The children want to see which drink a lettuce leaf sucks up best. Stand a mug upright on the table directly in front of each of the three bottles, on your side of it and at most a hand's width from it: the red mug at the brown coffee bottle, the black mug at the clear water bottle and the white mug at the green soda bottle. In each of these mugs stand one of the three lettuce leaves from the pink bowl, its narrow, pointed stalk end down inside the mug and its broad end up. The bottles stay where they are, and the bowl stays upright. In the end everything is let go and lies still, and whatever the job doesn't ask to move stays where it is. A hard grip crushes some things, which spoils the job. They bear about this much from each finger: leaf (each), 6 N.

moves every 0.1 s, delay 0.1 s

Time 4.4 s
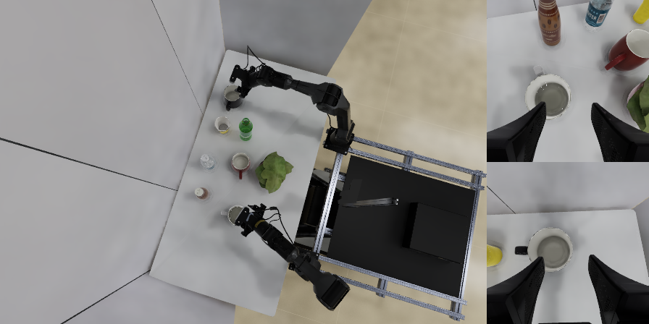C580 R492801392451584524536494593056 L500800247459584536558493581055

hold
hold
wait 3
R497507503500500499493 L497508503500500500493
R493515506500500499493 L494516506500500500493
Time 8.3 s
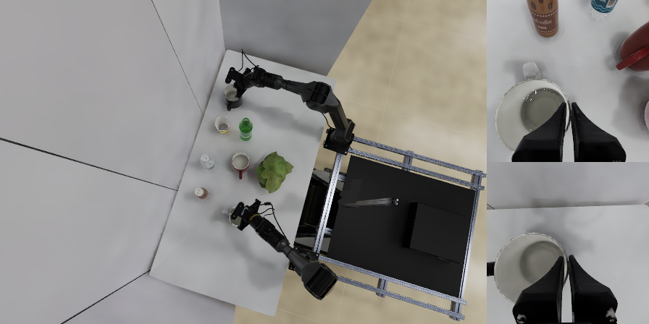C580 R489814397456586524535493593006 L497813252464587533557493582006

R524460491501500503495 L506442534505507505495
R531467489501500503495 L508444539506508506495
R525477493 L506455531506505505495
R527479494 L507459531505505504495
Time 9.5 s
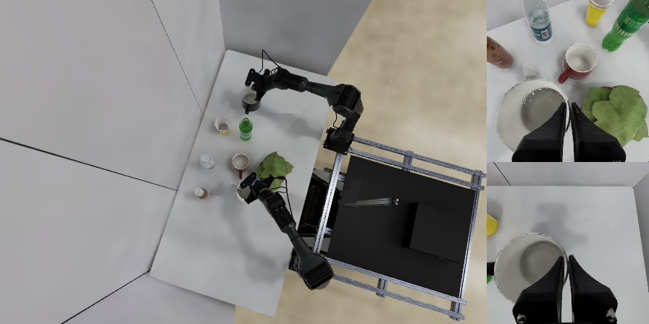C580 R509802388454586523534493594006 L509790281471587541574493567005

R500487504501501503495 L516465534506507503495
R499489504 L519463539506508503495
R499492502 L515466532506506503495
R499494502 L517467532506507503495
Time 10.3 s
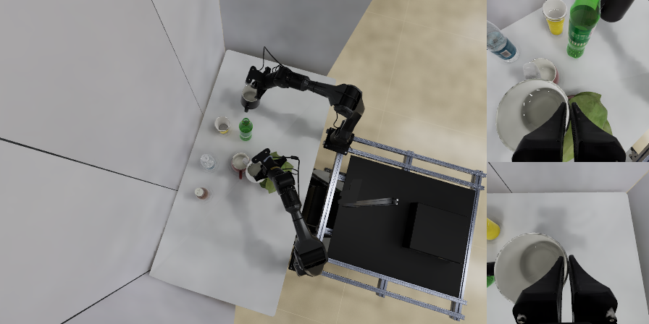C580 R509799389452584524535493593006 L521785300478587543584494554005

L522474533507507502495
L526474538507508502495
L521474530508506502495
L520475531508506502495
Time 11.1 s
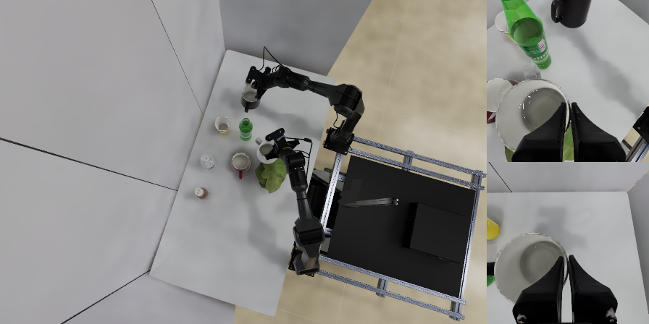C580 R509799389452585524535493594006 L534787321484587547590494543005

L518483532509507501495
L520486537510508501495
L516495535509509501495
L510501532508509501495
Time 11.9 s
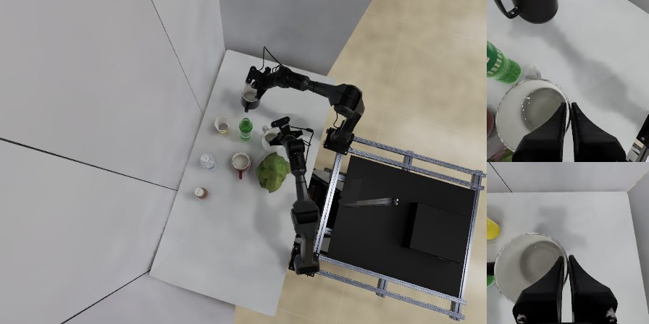C580 R509799389452585524535493594006 L539804334491588547595494531005

L483494509509503501495
L487494508509502501495
L492492508509501501495
L496489509510502501495
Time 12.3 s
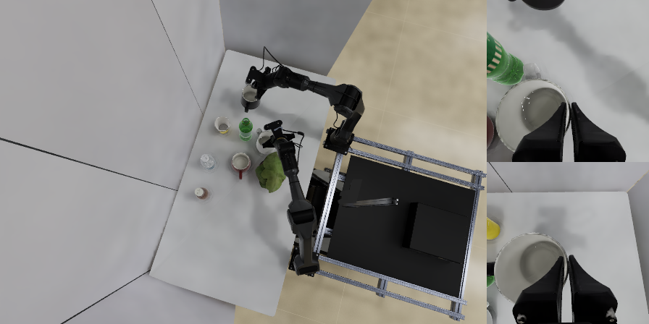C580 R509799389452585524535493594006 L533814333491589545595494530005

L495485510510501501495
L495482509509501501495
L497485507507500501495
L498488506506500500495
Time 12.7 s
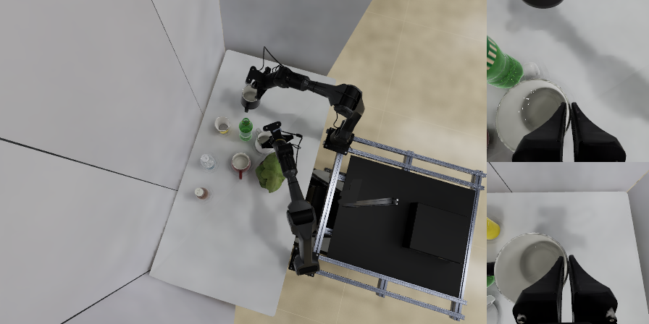C580 R509799389452585524535493594006 L533815334491587549596494529005

L498491506506500500495
L499493505505500500495
L499496504505500500495
L499498504504500500495
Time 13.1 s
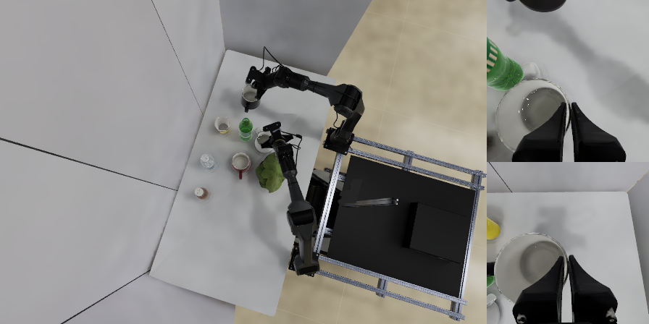C580 R509799389452585524535493594006 L532815335491585551596493529005

L499500503
L499499503
L500499503
L499499503
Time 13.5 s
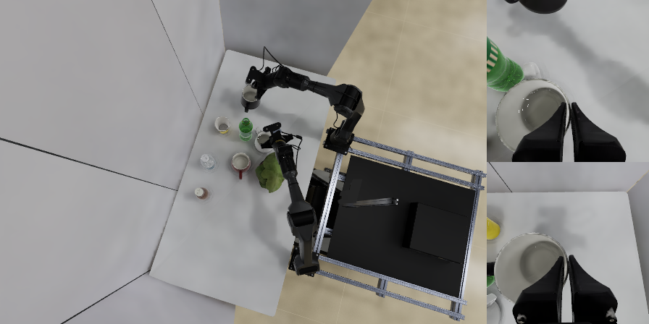C580 R509799389452585524535493594006 L532815335490585552596493529005

L499499503
L500499503
L500499503
L500499503
L500499502
hold
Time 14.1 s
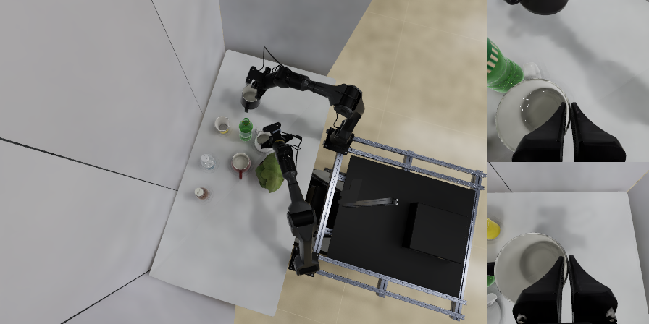C580 R509799389452585524535493594006 L532815335490584553595493529005

hold
L500500501500500500514
L500500501500500500507
hold
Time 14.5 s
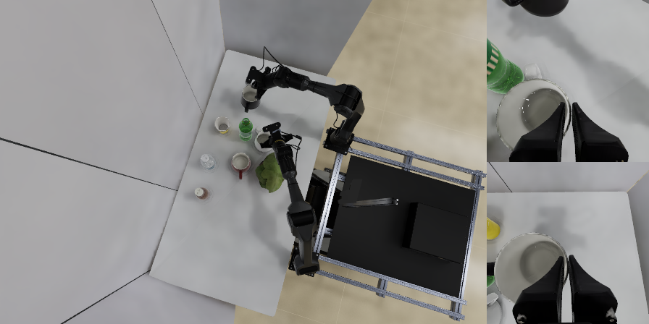C580 R509799389452585524535493594006 L532816335490584554596493528015

L501496499
L501495499
L501495499
L501496499
L501495499500500499521
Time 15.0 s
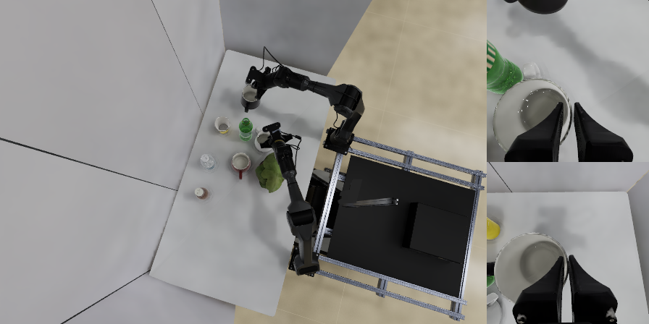C580 R509799389452585524535493594006 L532816335490584553596493528013

L501495499500500500521
L502480493500500500519
L503466487500500500509
L501458481500500500505
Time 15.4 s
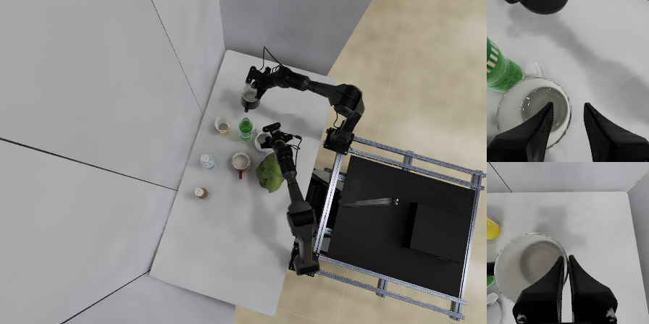C580 R509799389452585524535493594006 L532812333491584553596493529040

L498457479
L486471476498499502500
L473485474496498502500
L475496479495499502500
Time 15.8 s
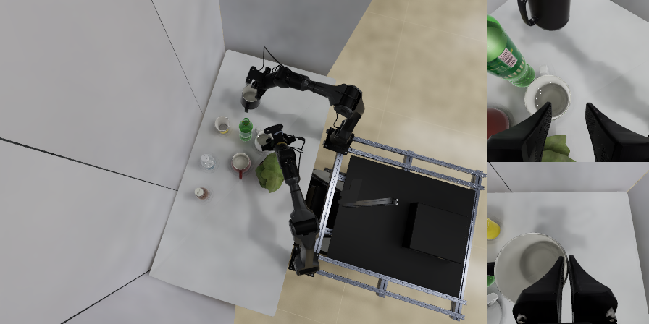C580 R509799389452585524535493594006 L530799327490584553595493529041

L470503478494498503507
L468505476494498503507
L464504473493498504500
L473504480495499503500
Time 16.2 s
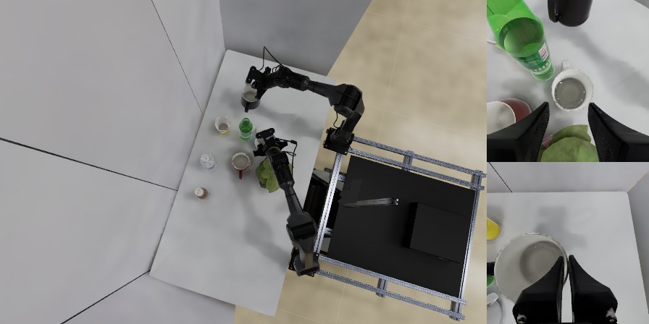C580 R509799389452585524535493594006 L520798321486586549595497532047

L472505479495499503500
L469506477494499504500
L463506474493498504500
L472505480495499503500
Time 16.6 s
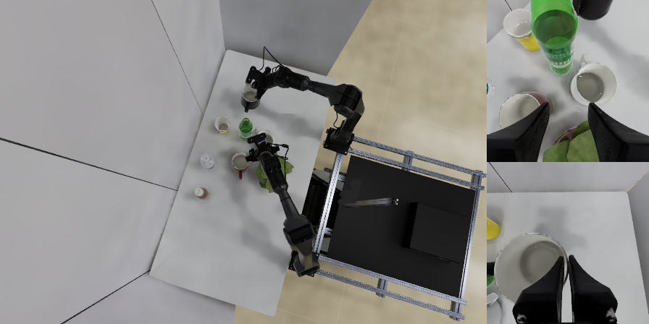C580 R509799389452585524535493594006 L511799314483588544594501534047

L471505479495499503507
L469505477495499504507
L466506475494498504500
L473506479494498503500
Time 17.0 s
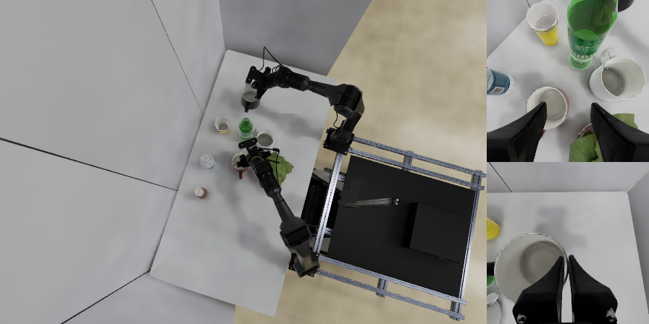C580 R509799389452585524535493594006 L502799308480589541593505535054

L476505481495499503500
L479504484496500503500
L480503486496500503500
L482504487496499502500
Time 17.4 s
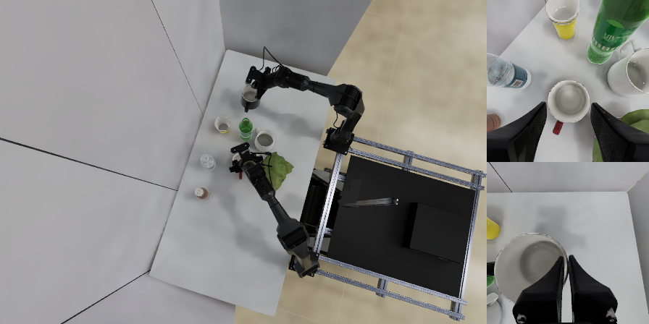C580 R509799389452585524535493594006 L495800303477590537593509537054

L485503489497499502500
L487504491497499502500
L488504492497500502500
L488504492
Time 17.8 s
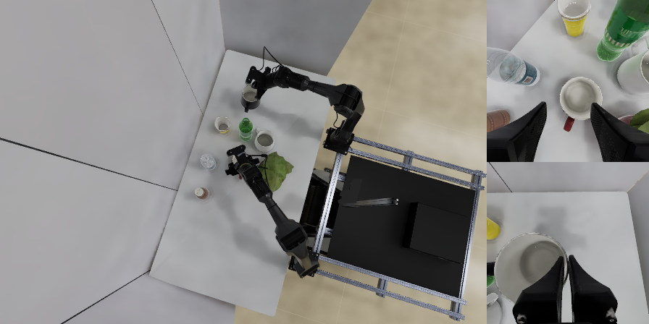C580 R509799389452585524535493594006 L491800300475590535592511537054

L488505492
L489505492
L492505494
L495505496
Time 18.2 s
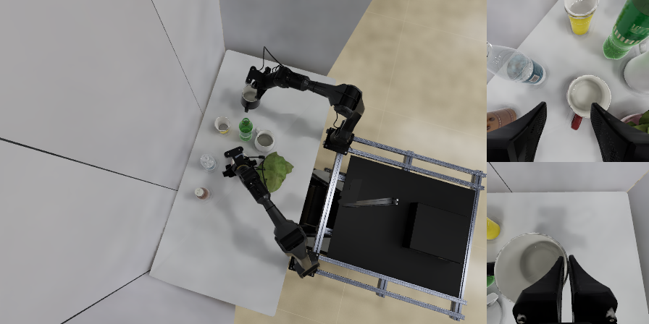C580 R509799389452585524535493594006 L488800298474590535592512537054

L497505498
L497505498
L497505498
L497505498
L498505498
L498504499
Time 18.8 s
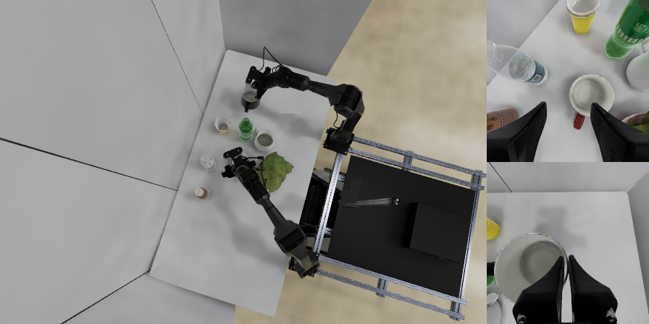C580 R509799389452585524535493594006 L488800298474590534592512537054

L499504500
L500503500
hold
hold
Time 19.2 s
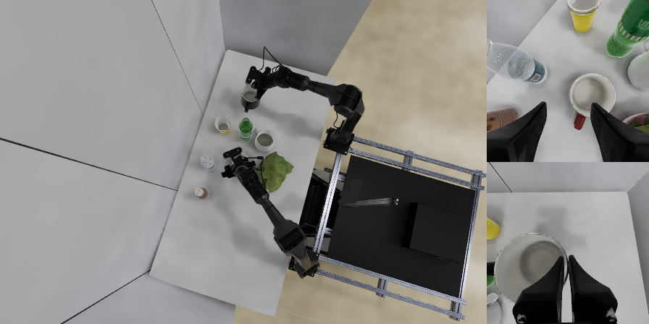C580 R509799389452585524535493594006 L488801298475591534592512537054

hold
L499508502499499500494
L497517505500499500494
L496525508500500500487
L495527510501500501489
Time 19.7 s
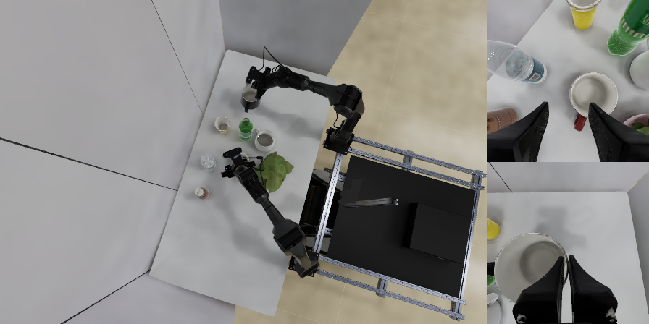C580 R509799389452585524535493594006 L487805299475591532592512536044

L495524510501499501494
L495518508
L496513507501499501493
L497510507501500501493
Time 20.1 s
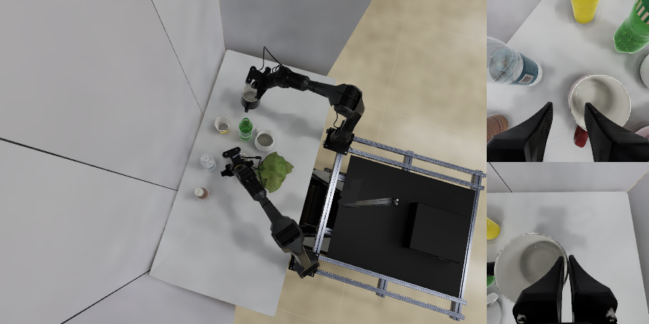C580 R509799389452585524535493594006 L486812300475591532592513536035

L498509506
L498509506
L498508505
L498508505
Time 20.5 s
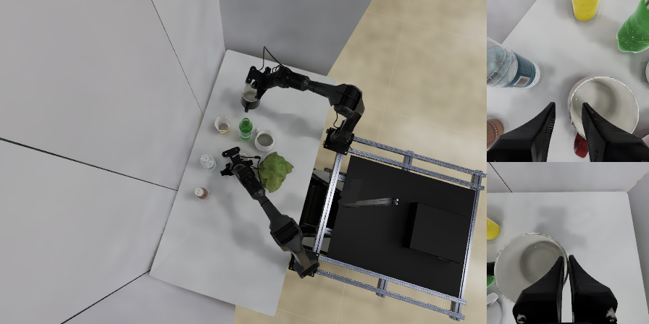C580 R509799389452585524535493594006 L485816301475591532592513536032

L498507505
L498504504502499500468
L499502503502499500468
L499500503502499501482
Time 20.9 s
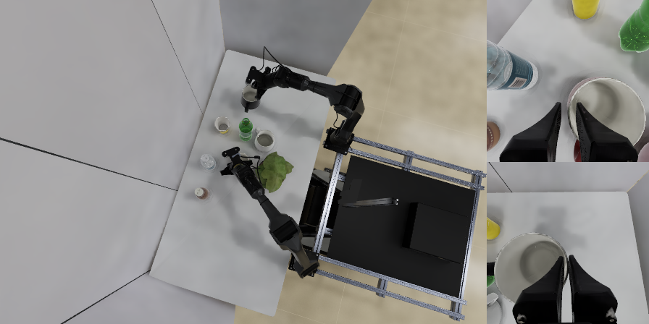C580 R509799389452585524535493594006 L485817302475591532592513536007

L499500502501499501493
L499500502501499500493
L499500503502499500493
L499500502
L499500502
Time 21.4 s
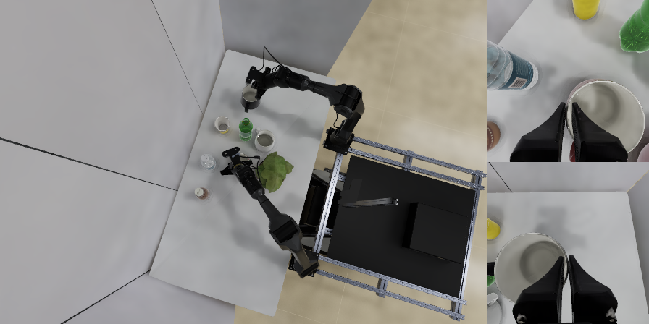C580 R509799389452585524535493594006 L485817302474591532592513536007

hold
hold
hold
hold
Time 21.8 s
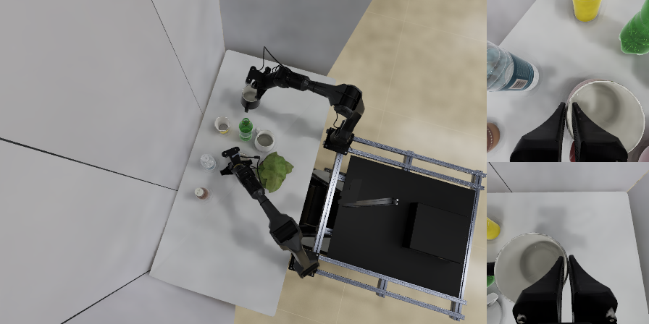C580 R509799389452585524535493594006 L485817302474591533592513537007

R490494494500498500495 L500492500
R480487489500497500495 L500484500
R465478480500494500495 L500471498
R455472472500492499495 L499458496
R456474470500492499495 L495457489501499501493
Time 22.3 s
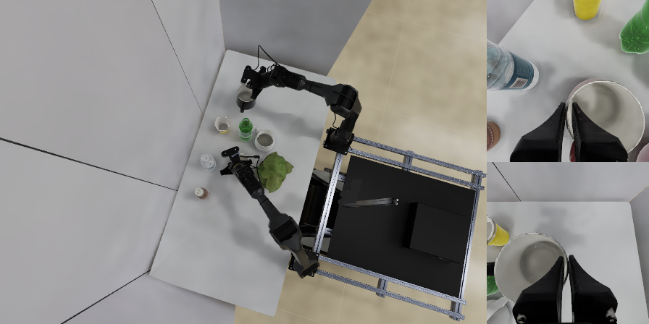C580 R499792385450584521530494595006 L485815302475592531592512537007

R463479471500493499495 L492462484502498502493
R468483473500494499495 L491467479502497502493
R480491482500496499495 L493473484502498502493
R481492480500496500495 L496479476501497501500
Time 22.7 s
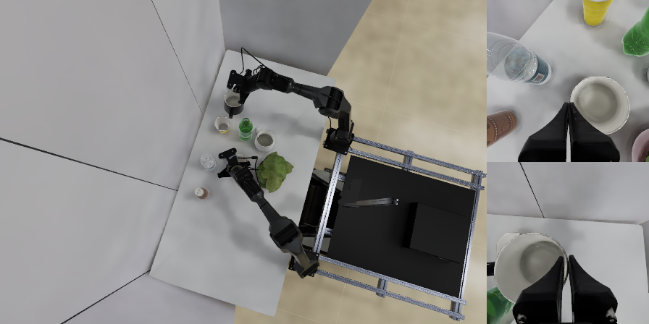C580 R487785377448584517523494597006 L481806297472590532590513541000

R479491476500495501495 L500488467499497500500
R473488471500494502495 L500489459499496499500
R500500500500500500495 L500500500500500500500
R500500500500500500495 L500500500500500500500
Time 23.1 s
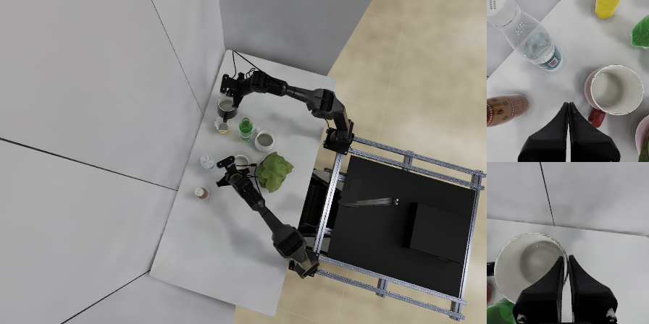C580 R481782370445583514518495598006 L480804288471591530588513545000

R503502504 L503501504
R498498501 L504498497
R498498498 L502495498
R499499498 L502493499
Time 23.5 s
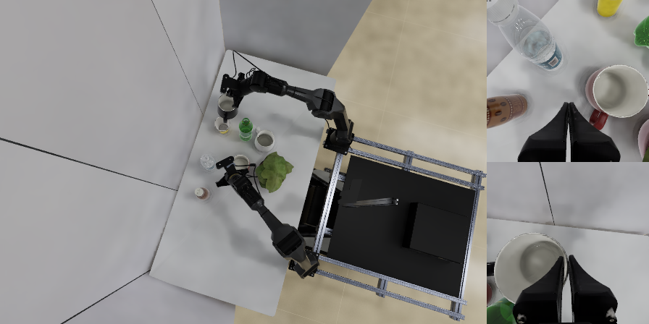C580 R482783372446583515519495598006 L481807289472592529589513545000

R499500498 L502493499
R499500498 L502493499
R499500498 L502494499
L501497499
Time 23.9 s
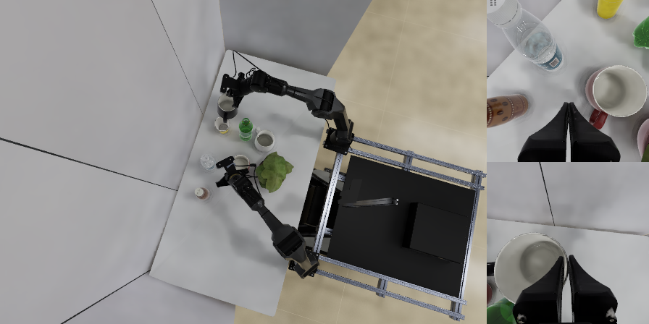C580 R482783372446583515519495598006 L481805289471591530589513545000

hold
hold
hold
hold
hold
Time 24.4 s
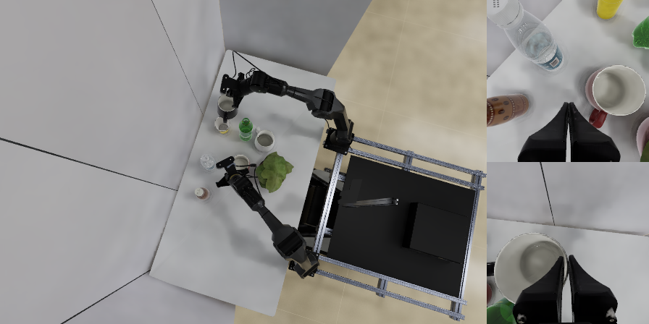C580 R482783372446583515519494598006 L481805289472591530589513545000

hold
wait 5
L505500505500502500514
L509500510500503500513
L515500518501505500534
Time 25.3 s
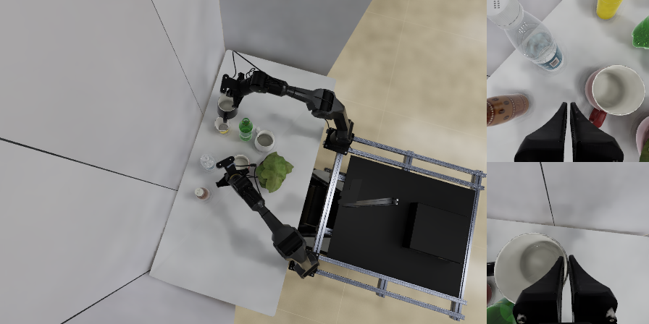C580 R482783372446583515519494598006 L482804290472591530589513544012

L520501524501507500526
L515513522500506500514
L508522517499504500500
L501526513
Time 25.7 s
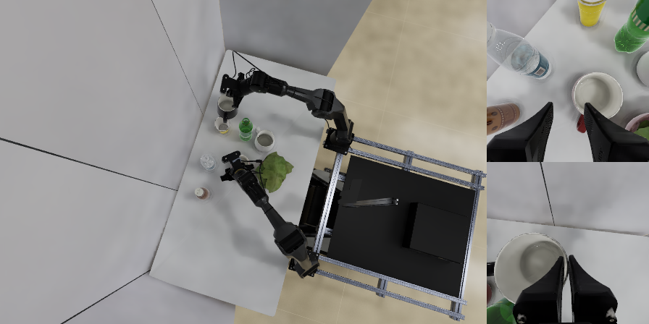C580 R482783372446583515519494598006 L487805296474591532591513538037

L498523510
L498520507500501500494
L498518506500501500494
L498517505
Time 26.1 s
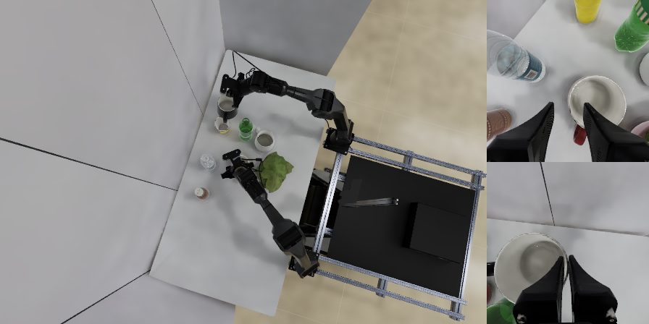C580 R482783372446583515519494598006 L486810298474591533592513538032

L498517504
L498517504
L498516504
L498516503
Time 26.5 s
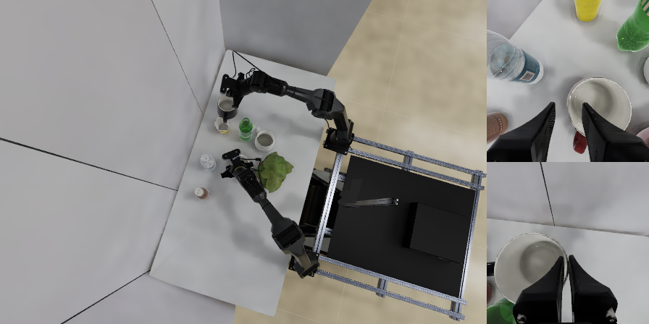C580 R482783372446583515519494598006 L486813299474591533592513538032

L498513502500500500468
L499510502500500500468
L499508501500500500482
L499508501500500500495
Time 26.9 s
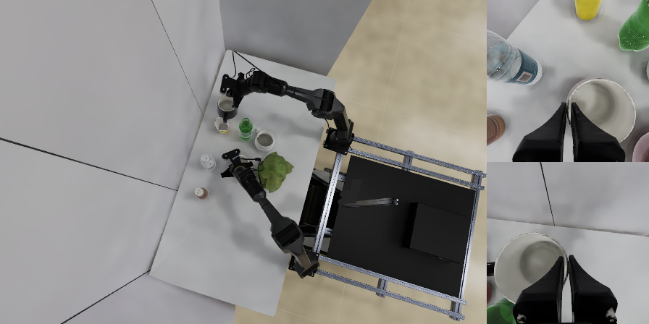C580 R482783372446583515519494598006 L486814299474591533592513537005

L499508501500500500495
L499508501
L499507501
L500507500
L500507499
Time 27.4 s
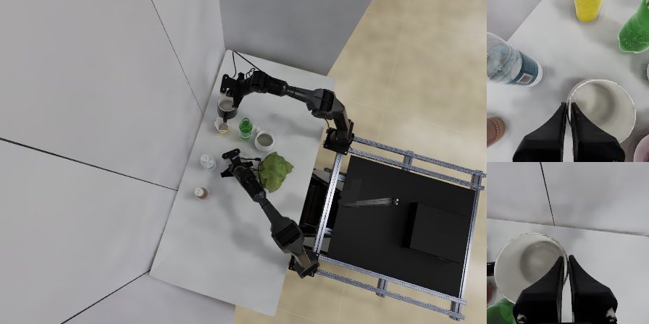C580 R482783372446583515519494598006 L485814300473590534592513537005

L500506499
L501506498
L501506498
L501506498
L501506498
L501506498
L501506498
L501496498
L501487498
L500473494499499499496
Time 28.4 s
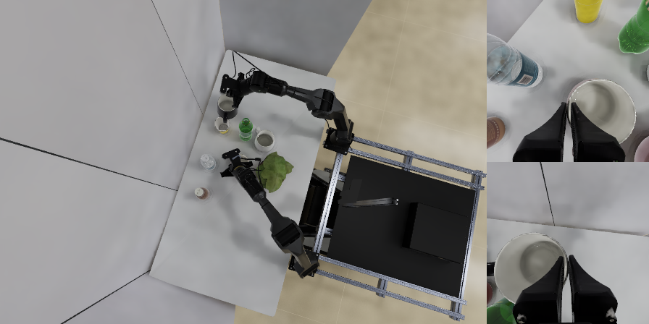C580 R482783372446583515519494598006 L485814300473590534592513537005

L499460490499497500496
L494459478500492500496
L487458469503486502496
L486461471505486504496
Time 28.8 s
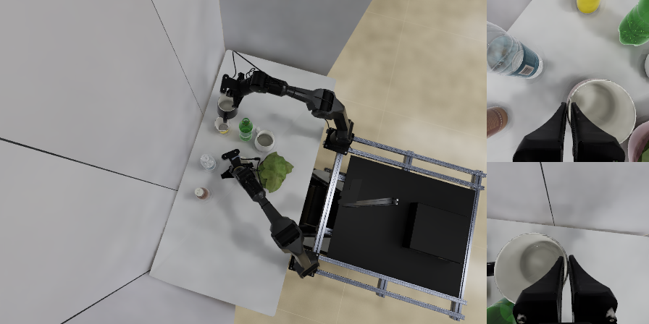C580 R482783372446583515519494598006 L486811295476593528591511541005

L484465466504484504496
L484468463504483504496
L485469462504482504496
L484470460505481505496
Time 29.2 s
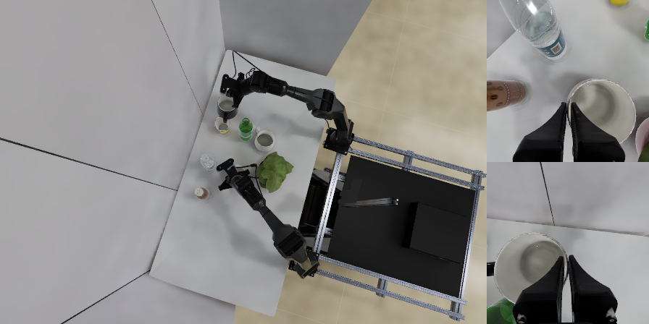C580 R482783372446583515519494598006 L482808282471593521582512556005

L483471459505481505496
L483472461505482506496
L483474461505482506496
L483475460505481506496
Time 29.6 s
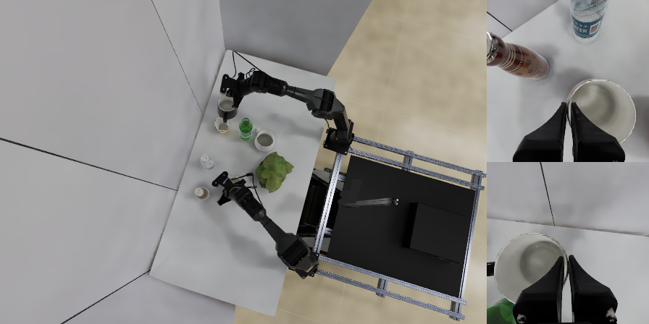C580 R482783372446583515519494598006 L478807268467593514570513571005

L484476461505482506496
L483478460505482506496
L484480461505482506496
L486480471505486506496
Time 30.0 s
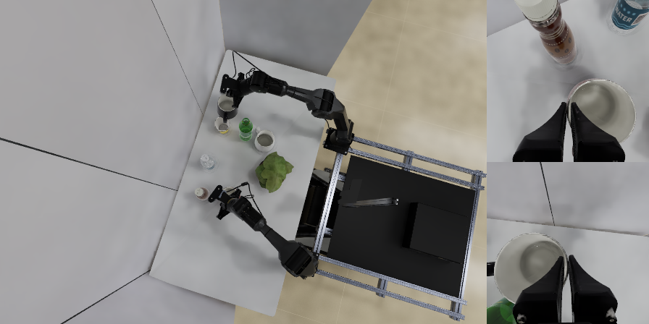C580 R482783372446583515519494598006 L475807254465593508555514583005

L488488482504490507496
L490494491504494507496
L491497496504496507496
L491494498504497506496
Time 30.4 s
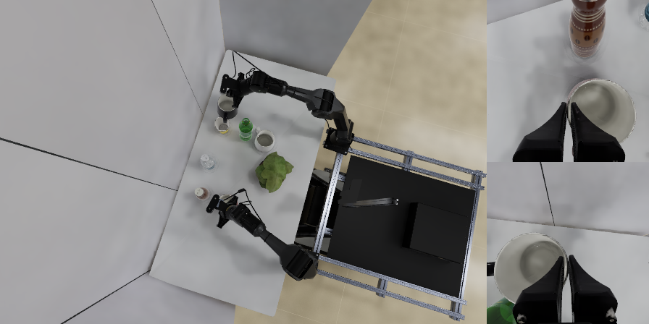C580 R482783372446583515519494598006 L474811249464593505548514587005

L491492500504498506496
L491492501504498506496
L492492502504498506496
L492492502504498505496
